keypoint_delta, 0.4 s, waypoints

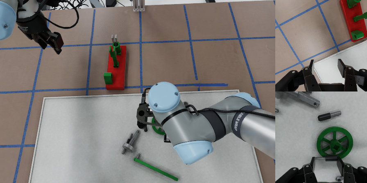R 97 740 178, 17 99 0, 10 -2 99, 52. L -318 554 416, 0 100 0, 92 0 -40, 57. Camera 792, -3 91 41, 100 4 0

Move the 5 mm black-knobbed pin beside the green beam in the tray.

R501499482512500551487501471 L500500500496500502504500498
